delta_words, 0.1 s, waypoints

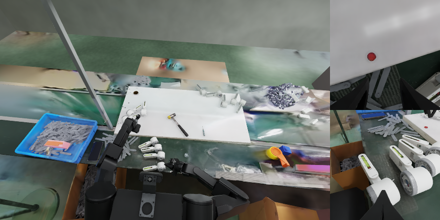R 23 1095 367, -85 42 33, 36 1 93, 0. L -223 1096 651, 10 98 18, 92 -3 -38, 42. Camera 1167, 1 78 62, 100 -2 0

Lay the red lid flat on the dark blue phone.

R right 0 tipaway 0 L left 18 down 13 away 17 tipnear 5 tipleft 4 close 1
